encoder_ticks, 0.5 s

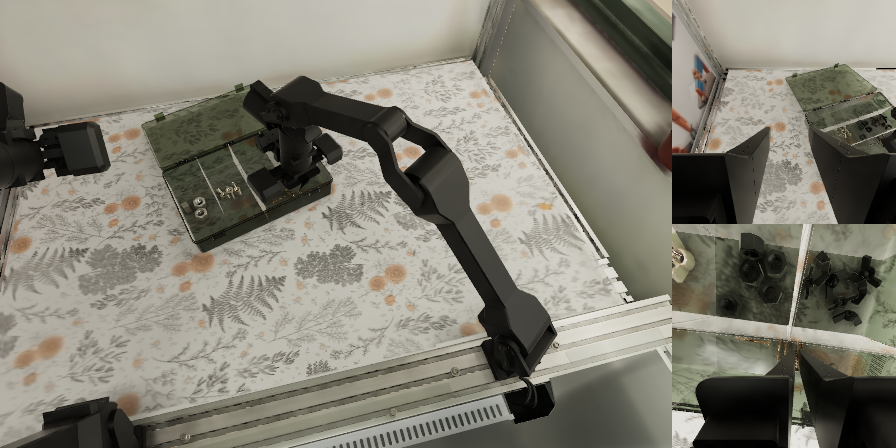R joints 33 139 120 -64 0 9, 413 -32 26, 9 6 -99, 41 -91 -2, 2. L joints -1 71 74 -46 0 0, 352 300 282, 74 -1 -67, -2 -100 -1, 35. Camera -119 7 716, 52 -12 -84, -23 -97 0
2429,3635,3412,1314,2050,2152,2,2033,2852,2893,1530,2043,2053,35

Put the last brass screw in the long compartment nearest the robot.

2427,3636,3415,1311,2047,2145,17,2033,2852,2893,1530,2043,2053,35
